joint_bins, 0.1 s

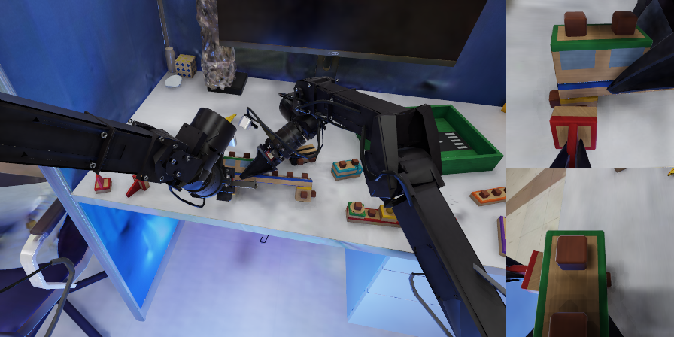R joints 19 156 140 -78 -56 -49, 417 8 45, -35 76 -55, 78 -9 -62, 31. L joints -37 102 61 -12 -12 -23, 362 57 64, 55 -21 -81, -21 -97 11, 6. Camera -57 8 536, 71 -2 -71, 0 -100 3

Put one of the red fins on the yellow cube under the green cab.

128 127 127 128 128 128 0 127 129 128 128 128 128 0
